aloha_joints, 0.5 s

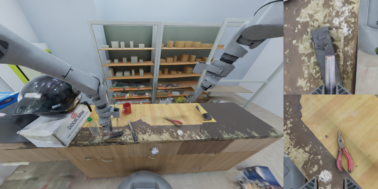R joints 94 -72 -126 -115 55 -77 57, 471 -300 334, 17 20 -97, 76 -64 0, 32. L joints -82 40 159 -120 -65 36 -27, 418 257 82, 0 0 -100, -100 -9 0, 11. Base. Camera 48 27 636, 84 -1 -54, -1 -100 0
[-1.438, 0.698, 2.772, -2.088, -1.132, 0.630, -0.469, 0.09, 1.638, -1.255, -2.207, -2.000, 0.963, -1.345, 0.994, 0.27, 0.000, 0.000, 0.000]

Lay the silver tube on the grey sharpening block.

[-1.396, 0.689, 2.759, -2.075, -1.136, 0.629, -0.437, 0.00, 1.638, -1.255, -2.207, -2.000, 0.963, -1.345, 0.994, 0.28, 0.000, 0.000, 0.000]
